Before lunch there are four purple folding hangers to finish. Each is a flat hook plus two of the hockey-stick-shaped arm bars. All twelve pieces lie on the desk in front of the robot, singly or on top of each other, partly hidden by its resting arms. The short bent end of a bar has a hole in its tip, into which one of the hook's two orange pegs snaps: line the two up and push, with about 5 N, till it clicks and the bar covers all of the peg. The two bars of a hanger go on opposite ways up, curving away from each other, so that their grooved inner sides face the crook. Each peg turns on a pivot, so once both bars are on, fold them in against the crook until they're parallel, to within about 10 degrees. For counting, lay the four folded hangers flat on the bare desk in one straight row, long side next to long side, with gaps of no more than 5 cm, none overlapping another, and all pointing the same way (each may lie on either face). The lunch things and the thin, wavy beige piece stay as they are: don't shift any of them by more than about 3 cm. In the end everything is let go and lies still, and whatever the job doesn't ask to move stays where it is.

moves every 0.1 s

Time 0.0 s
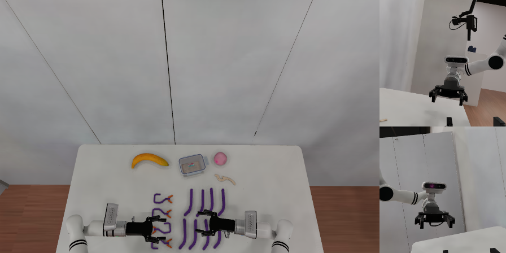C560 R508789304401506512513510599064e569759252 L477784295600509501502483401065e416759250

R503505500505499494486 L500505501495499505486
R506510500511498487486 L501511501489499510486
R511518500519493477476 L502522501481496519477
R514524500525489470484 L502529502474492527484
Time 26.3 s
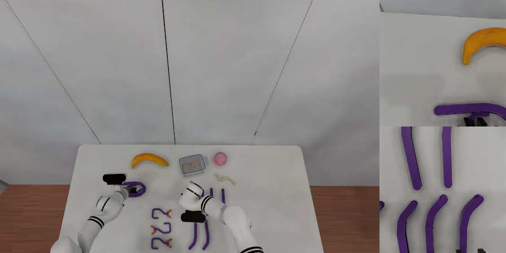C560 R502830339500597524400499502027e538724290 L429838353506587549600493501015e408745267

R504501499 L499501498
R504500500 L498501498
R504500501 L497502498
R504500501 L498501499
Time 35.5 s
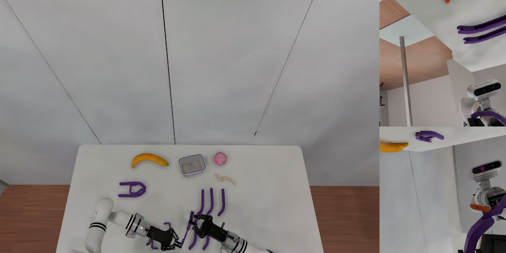C560 R502776304412478542459491409023e590749246 L494795282590527466540482590005e417753262

R518506494497500498505
R528513489493499495500
R520526494479498486500 L496505503507502504495
R507535501466498477500 L492510506515503507495
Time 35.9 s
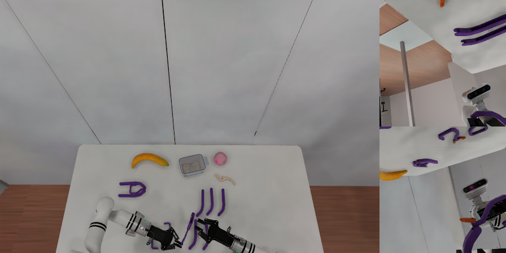C560 R507785300409500542460475412026e598740246 L493796283589532466542476588005e416753261

R504538504462500473500 L483518512528505513495
R506538506463502472500 L476525515537508517495
R504537505464505472500 L474526518539512519495e476495488
R502536506466507472500e483456559 L473528518538514522495e479494491
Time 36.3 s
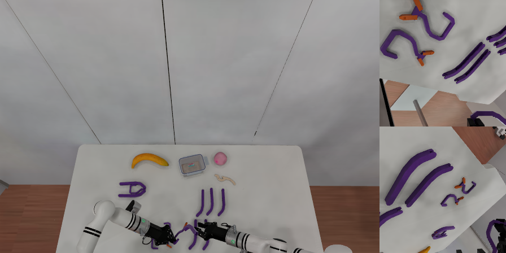C560 R508802300423556530440450438026e603718261 L485805288572567480563450559005e409753256

R500535505467509471500 L473526520537517523495
R498533506468511470500 L473526519535519524495
R493530504471512470500 L473525520533521526495
R491531503471514469500 L474523520531523528495
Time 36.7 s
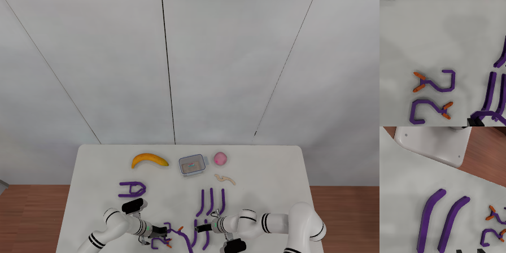C560 R511818303460592507411463473026e579706287 L474817296539592503591461512005e406751257

R489531498472515469500 L476521520527523528495
R487531493473517469500e410544515 L478519519523522528495
R486522489482511478500e430545500 L485513514516516521495
R493517485488506485500 L493507510510511514495e514504505
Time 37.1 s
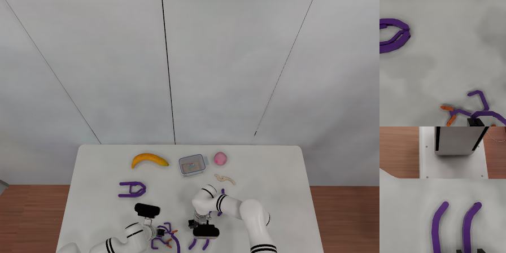C560 R510829303497598483400497499026e550717293 L466823302510597524598495479005e410750262

R494508492494503493500 L496503506505505507495e509504501
R492501496
R495499499
R496499501
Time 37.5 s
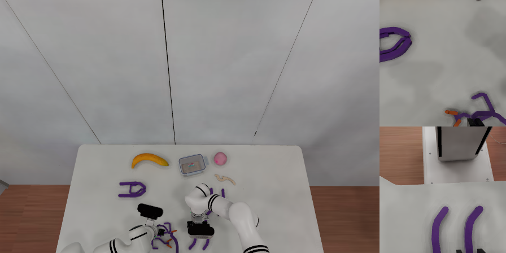C560 R509830302501598479400501500026e543721292 L465824303507596526597500476005e412751262

R496499500
R496499500
R496499500
R498499501
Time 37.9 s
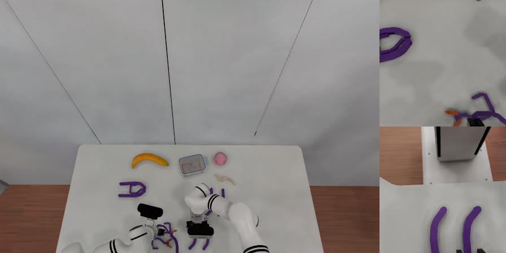C560 R508830302501598479400501500026e543721292 L465824303507596526597500476005e412751262

R499500500
hold
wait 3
R500503497
R499507493
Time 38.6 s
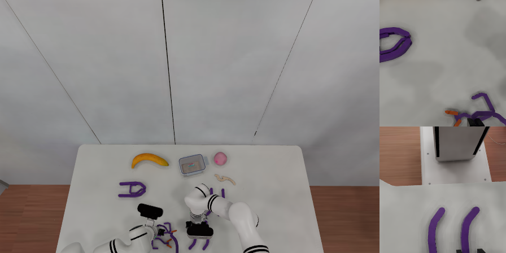C560 R507831301500598479400500501026e543722292 L465824303507596526597500476005e412751262

R500513492
R500518493500499501500e503521493
R501516496e502522492
R503514496
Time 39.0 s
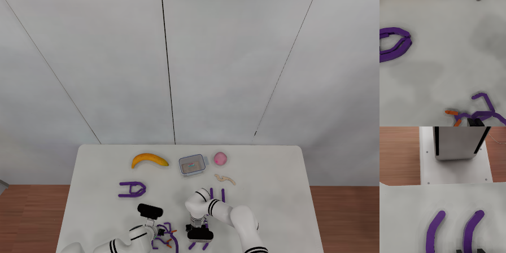C560 R507836299499598480400499500026e544727290 L465824303507596526597500476005e412751262

R501509498499500499495
R500507498499500500495
R500504498500500500491
R500503498500500500493
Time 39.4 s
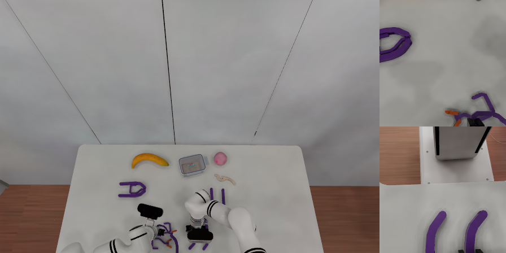C560 R507839299499598479400500500019e542729289 L465824303507596526597500476005e412751262

R500502499500500500481
R501502500500500500484
R501501500500500500490e501506497 L504501500
R500501500500500500490e501506497 L508502500
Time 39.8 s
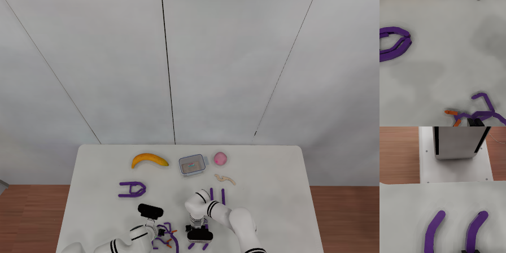C560 R507839299499598480400499500012e543730289 L466824303506596526597500476005e413751262

R502497499500500499490 L517503500
R502493498 L523503501
R507479507500506500490 L525503501
R513468516501513500490 L523503501
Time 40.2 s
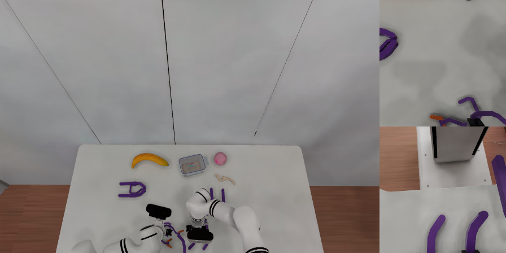C560 R508834299498598479400500506012e547727290 L474826303506596526597500477005e419752264

R528473534501529500490 L517502501e510495511
R538483545500541500490 L513501501e505493512
R523492531500529499490 L505500502
R496496509500513500490
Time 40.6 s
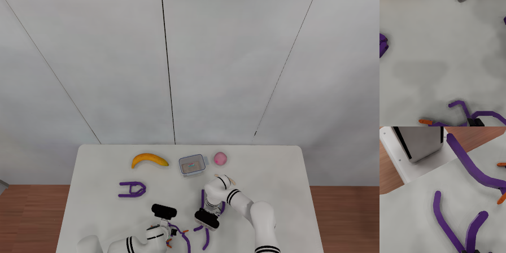C560 R518827312491598482412500547012e556723292 L478827303506596526597500476005e422751267

R488498499500504501490
R495499501
hold
R500499502
R500499502
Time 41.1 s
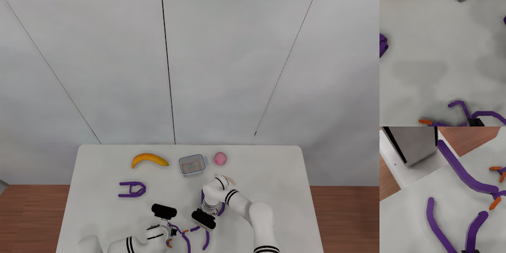C560 R515827311490598482413500549012e555723292 L478827303507596526597500476005e422751267

R500499502
hold
hold
hold
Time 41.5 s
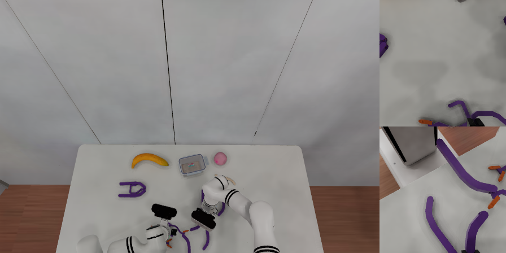C560 R515827312489598482413499548012e555723292 L478827303507596526597500476005e422751268

hold
R498500499
R496499498500500501490
R493499498
R492500499
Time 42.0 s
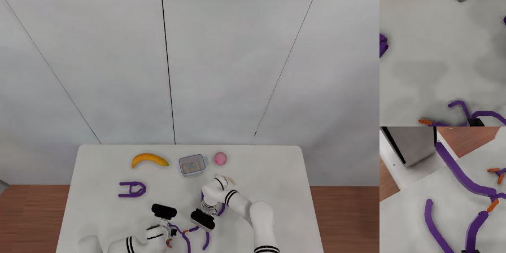C560 R514827311489598482413499549012e555723292 L478827303507596526597500476005e422751268

R489500498
R487500498
R487500498
R486500497
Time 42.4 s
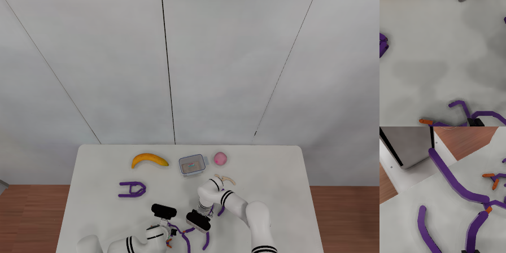C560 R509827310489598482413499549012e553723292 L478827303506596526597500476005e422751268

R489500498
R490500498
R493500498
R495500498
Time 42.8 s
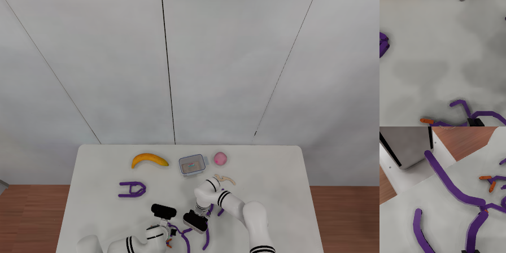C560 R507827309489598482413499549012e551723292 L477827303506596526597500476005e422751268

R497500499
R497500499
R497500499
R498500499
hold
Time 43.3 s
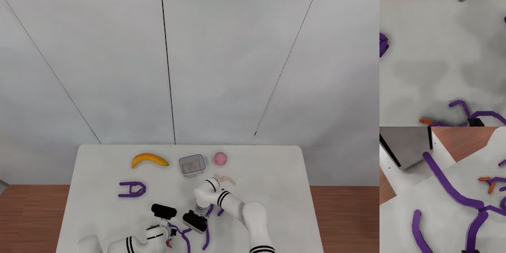C560 R507827309489598482413499549012e551723292 L478827303506596526597500476005e422751268

hold
R500500500500500500514
R501499500500500500509
R501496500500500500513
R503494503500501500507 L498500500e497494507
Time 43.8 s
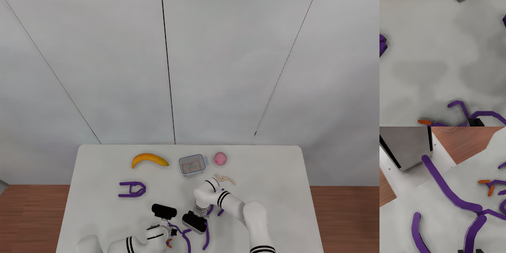C560 R506826309488598482412499548023e552723292 L478826303507596526597499476005e422751268

R503483506501503500505 Le496492508
R502472507501505501500 L497500500
R488480507500519508514 L489501501499498500495
R475493505499534513514 L480501503499496500495
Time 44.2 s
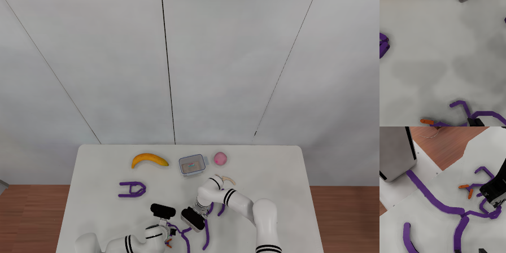C560 R501819310477596485425493566034e558720292 L476826304506596526597500477005e419749268

R471501501495537516523 L460501508500491499495
R470503501493536518516 L447501510500487499495
R471505500490536518520e526532479 L440502511500485500495
R470504499487534519513 L446501510500487499495
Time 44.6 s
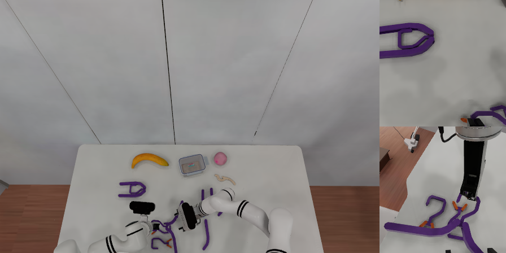C560 R487819310447584494472490596060e569729286 L456826308504596528600498493005e407748263

R473513498487528516508 L461501507500491500495
R476520496488522514500 L473501504500493500495e487498489
R486521497493512508500 L490500501499497499495e495501493
R495520497497503502500 L496501499
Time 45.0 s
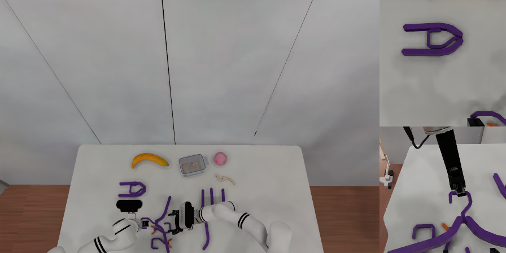C560 R479826309433574499498499600064e569741278 L447827310501596528600498500005e401747259

R499511500
R500504499 L501501498
hold
R502501501
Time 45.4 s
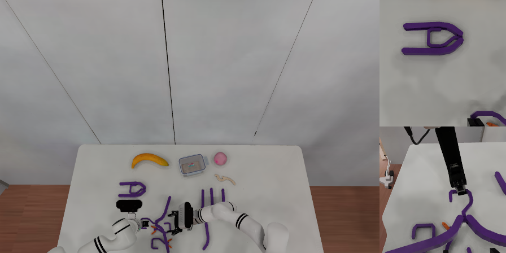C560 R478827309433574498498500600064e568742278 L447827310502596527600498501005e401747259

R502501501
R502501501
R502501500
hold
R493501500500501499500
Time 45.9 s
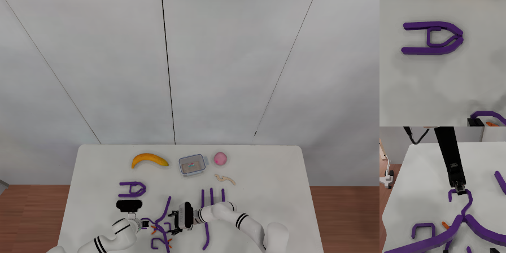C560 R478828309433575498498501600064e567742278 L447827310502596527600498501005e401747259

R484501499
R472499498
R469500499
R468499499 L502499500
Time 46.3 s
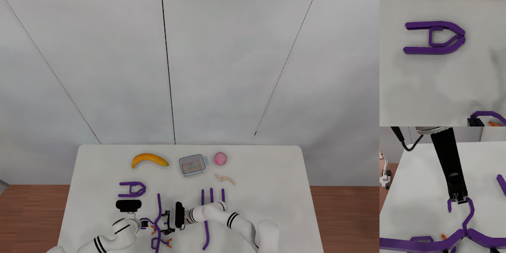C560 R469828309434575499499501600064e560742280 L446827310501596527600499501005e401747259

R470498498 L503499501
R477498498 L503499501
R482498498 L503499500
R490498498 L502500500
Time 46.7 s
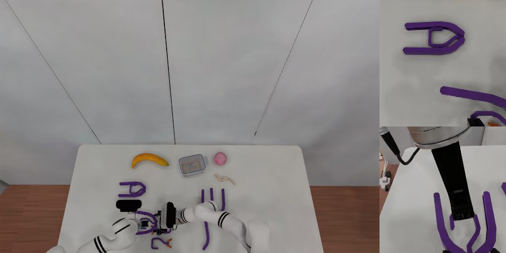C560 R462828309434575499499500600064e554742281 L447827310501596527600498501005e401747259

R494498498
R497499499
R498499500
R498499500
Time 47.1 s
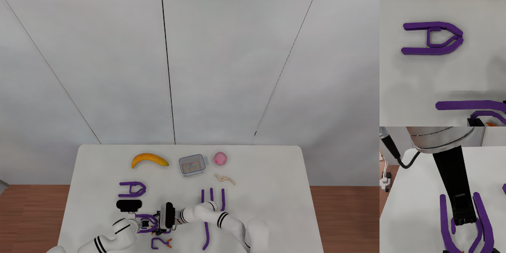C560 R461828309434575499498500600064e553742281 L447827310502596527600498501005e401747259

R498499500
R498499500
hold
hold
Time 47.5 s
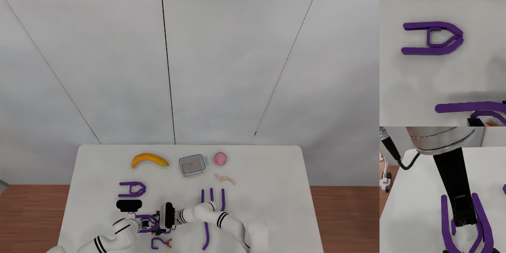C560 R461828308434575499498500600064e553742281 L447827310502596527600498501005e401747259

hold
hold
R506500500
R512500500
R528498502502499498500
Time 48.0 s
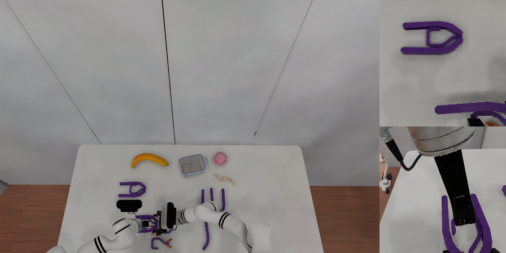C560 R463827308433574499498500600064e556742281 L447827310502596527600498501005e401747259

R540496504504497496500
R547500516514488490486 L494501506
R548504523522479484486 L488502513
R543503525524474482477 L476503526
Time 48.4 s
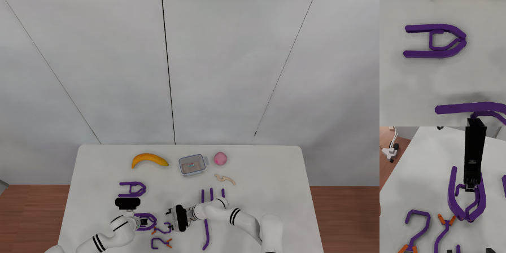C560 R479827314445583503475480595050e564735284 L444828313502596527600498500005e400745260

R540503526523473482484 L468505536501499501495
R539504526521473481480 L462506540
R538503525520472480487 L464507540
R538502525518471480493 L477514527
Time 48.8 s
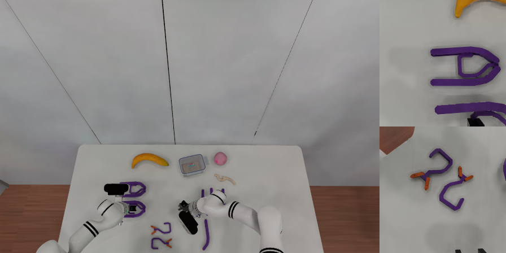C560 R494828323465593511433467566028e562727289 L430831328501596528600499501005e399742263

R538503525516471479500e491490506 L490520513e511509501
R539503526513471478500e488493505 L500519502e511511498
R537503524511471478500 L501514500
R533503521509474480500 L500508500
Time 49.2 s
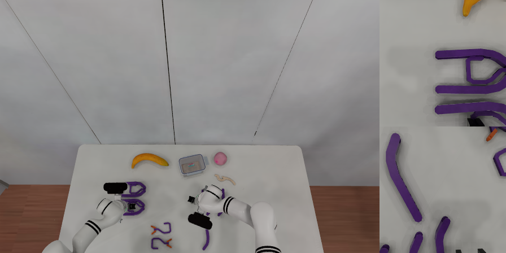C560 R508829333488597519405483524027e557723291 L429838330501596528600498502005e402744264

R530502519507476481500 L499505499
R521501514505484486500 L499503499500500501514
R514501509503490491500e496506498 L499502499500500501510
R508501504501495495500e501508497 L499501499500500501507
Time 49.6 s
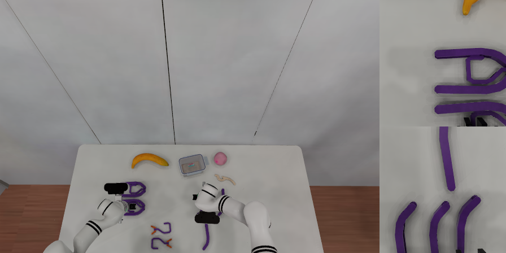C560 R515829339499597524400499502027e553723292 L429838330501596528600498502014e403744264

R507502500 L499501499
R504502499 L499501498
R505501500 L499501498
R504501500
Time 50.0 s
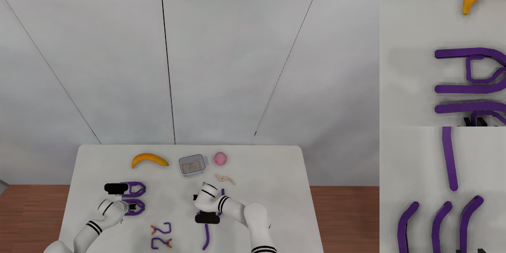C560 R515830338500597524400500502027e553724291 L429839330501596528600499501015e403745264

R504501500
R503500501
R503500500
hold
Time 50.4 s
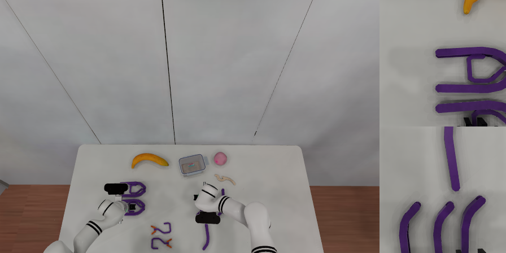C560 R516830338501597524400500502027e553724291 L429839330500596528600499502015e403745263

hold
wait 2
L500496500
L500493500
L503482500500506502500
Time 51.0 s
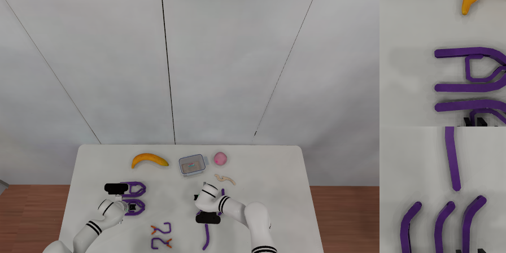C560 R516830338501597524400500502027e553724291 L429837329500596528600500500015e402744264

L506472499500513504500
L516480497499528508500
L522493494499541512500
L529497493499544512500
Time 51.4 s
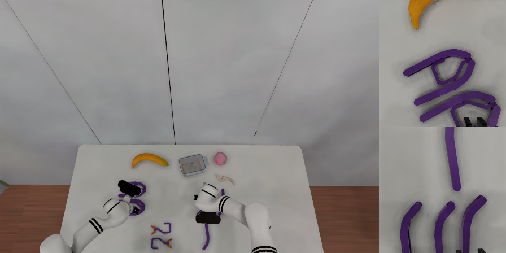C560 R516830338501597524400500502027e553724291 L436831327500597526588513455015e401739268

L529497494499544512500
L529498494498545512500e515496515
L529498493498545511500e517497514
Re502505498 L530500492498544511500
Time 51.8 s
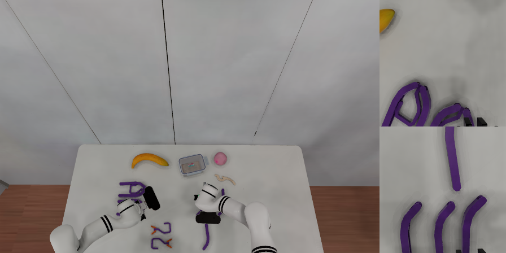C560 R517830339501597524400500502027e553724291 L447831323499597524537522410015e407737275

Re502505498 L530499492498544511500
R499502499 L531498493498545510500
R498501499 L531499493498545510500
R498499501 L530499493498545509500
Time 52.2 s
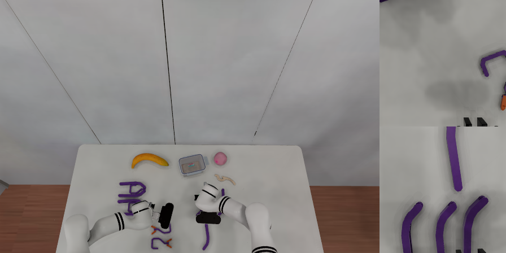C560 R517830338501597524400501502027e553725291 L458831320498598521468519407015e415733281

L532499492498545509500e524496510
L531499492498544509500e526497509
L531499491497544509500
L529499492497543508500
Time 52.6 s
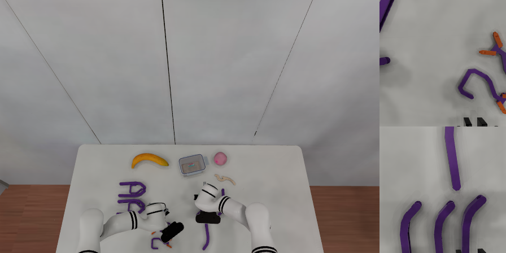C560 R516830339501597524400500502027e553725291 L470831316497598518415507448015e425730286

L529499492498541507500
L522499494499529505500
L516499496499519503500
L508499499499510501500
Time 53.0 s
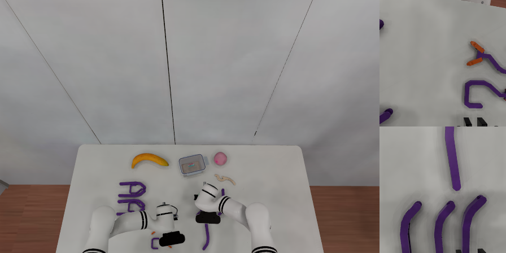C560 R516830339501597524400500502027e553725291 L477831314497598517401500485015e433728287

L504499500
hold
hold
hold
R500504496 L502502493
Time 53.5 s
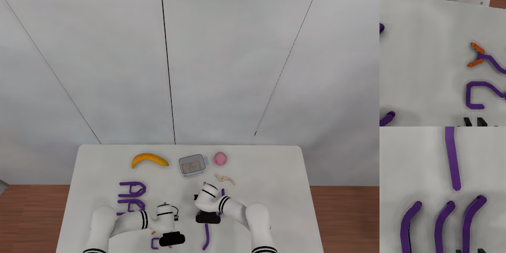C560 R517830338501597524400501502027e553726291 L478831314498599517401501485015e433728287

R500507492 L503505486
R498513490 L503513482
R498517493500499501500 L503519483
R499516495 L502518488
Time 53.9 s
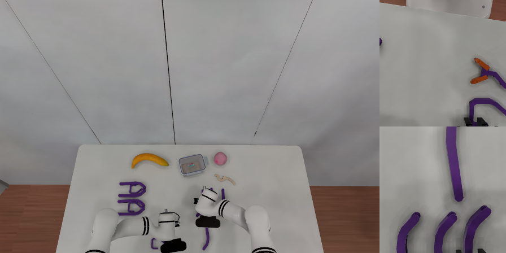C560 R516835335500597524400500502027e553728290 L479836308498598517401501486015e434731286

R500512498 L501514495
R499509500500499500494 L500509499
R499507500500500500494 L501506499e502509495
R499504499500500500490 L500505499500500501495e501509495
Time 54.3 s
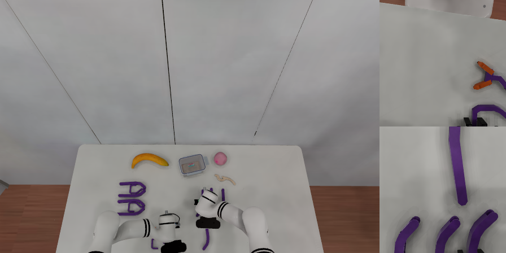C560 R517839335501597524400500501021e552731289 L479839308498598517401500486014e435734284

R498502500500500500493 L500505498500499501495
R499502500500500501481 L501504498500500500487
R499501500500500501484 L500503498500500500490
R499500500500500500490 L499501499500500500495
